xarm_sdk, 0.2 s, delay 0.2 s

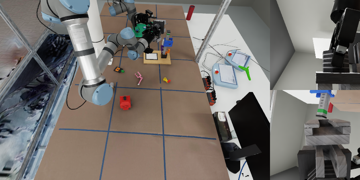R 514 -147 429, 51 85 13, -82 52 -23, 55. L 501 -66 435, 65 -71 26, 12 -24 -96, 45. Camera 410 -1103 1005, -3 57 -82, 100 6 1
right.set_servo_cartesian([514.1, -146.8, 428.9, -60.6, 75.0, -2.2])
right.set_gripper_position(535)
left.set_servo_cartesian([500.8, -65.8, 435.1, -74.7, -4.1, -138.8])
left.set_gripper_position(433)

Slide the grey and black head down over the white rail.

right.set_servo_cartesian([514.2, -146.9, 429.1, -60.4, 75.0, -2.1])
right.set_gripper_position(149)
left.set_servo_cartesian([513.8, -81.1, 439.7, -74.8, -4.2, -138.8])
left.set_gripper_position(435)
